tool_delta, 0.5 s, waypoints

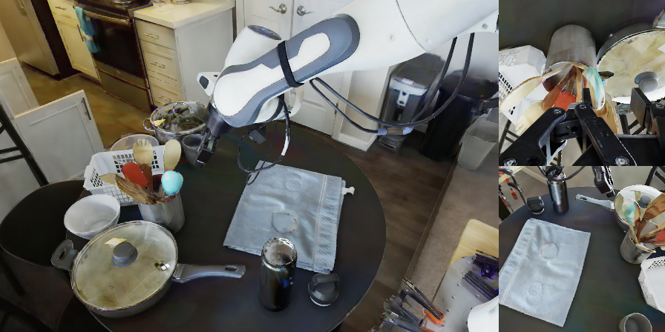R -126 510 629, -44 90 4, -5 2 -100, 44. Camera 832, 0 65 76, 100 1 0

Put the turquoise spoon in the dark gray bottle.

R469498523497494502499
